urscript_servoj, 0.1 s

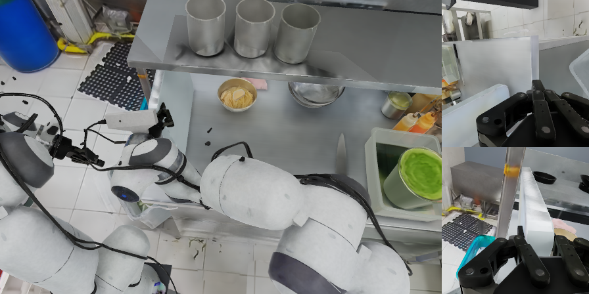R joints 68 23 -6 -101 -89 125 -72, 497 283 323, 95 3 -31, 10 -98 19, 35. L joints 64 17 -19 -125 -27 102 63, 367 489 138, -3 -75 -66, 8 66 -75, 0. Camera -33 46 1083, 48 3 -88, 10 -99 2
servoj([1.1827, 0.4082, -0.1039, -1.7694, -1.5537, 2.1868, -1.2581]) # right
rq_move(154) # right
servoj([1.1223, 0.2993, -0.3385, -2.1807, -0.4689, 1.7840, 1.0975]) # left
rq_move(255) # left

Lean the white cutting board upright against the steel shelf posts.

servoj([1.1815, 0.4925, -0.1096, -1.7076, -1.6470, 2.2353, -1.2194]) # right
rq_move(254) # right
servoj([1.1228, 0.2884, -0.3369, -2.1907, -0.4706, 1.7874, 1.0965]) # left
rq_move(254) # left
